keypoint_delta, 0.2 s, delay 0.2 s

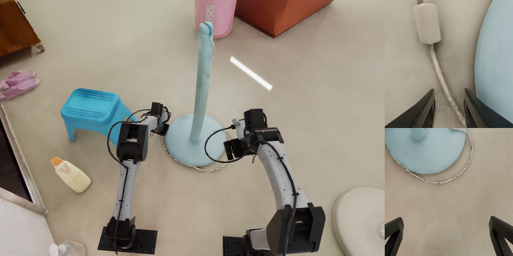R 187 752 413, -11 93 36, 96 1 27, 97. L -165 1033 684, 5 92 39, 93 11 -36, 35. Camera 1056, 1 83 56, 100 -1 0

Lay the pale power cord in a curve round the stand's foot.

R500500500495500499504500501 L495394463536491506494492524
